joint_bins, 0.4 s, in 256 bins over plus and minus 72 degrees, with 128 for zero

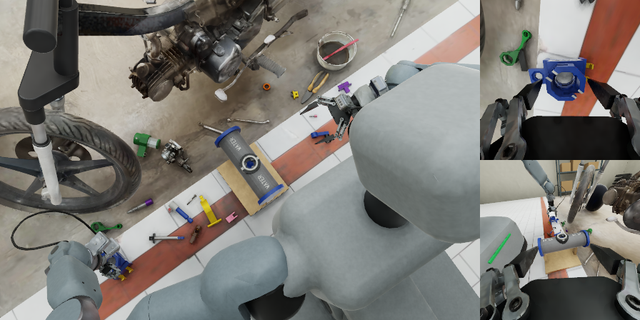R joints -80 21 2 101 36 24 -46, 257 -139 299, 15 93 -35, 99 -17 -2, 101. L joints 26 -18 60 -61 -13 0 39, 270 598 66, -3 0 -100, -96 -28 3, 85. Camera 48 229 1376, 21 -13 -97, -53 -84 0

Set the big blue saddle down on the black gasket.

128 128 128 128 128 128 128 254 129 126 128 131 128 127 127 217
